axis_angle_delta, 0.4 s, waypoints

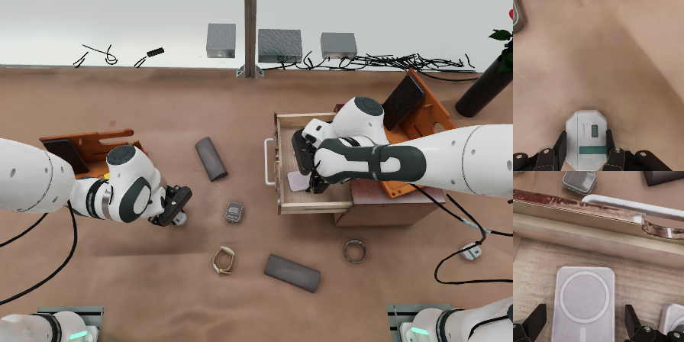R 438 -171 124, -5 27 -96, 98 18 0, 86. L 353 241 20, -13 -20 -97, -84 55 0, 44. Camera 14 7 1021, 45 -3 -89, -1 -100 2

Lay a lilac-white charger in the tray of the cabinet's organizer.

right position: -0.1 0.0 0.1; rotation: -0.15 0.05 -0.99 0.2; gripper: 4.6
left position: 0.0 0.0 -0.4; rotation: 0.17 0.96 0.24 0.4; gripper: 0.4
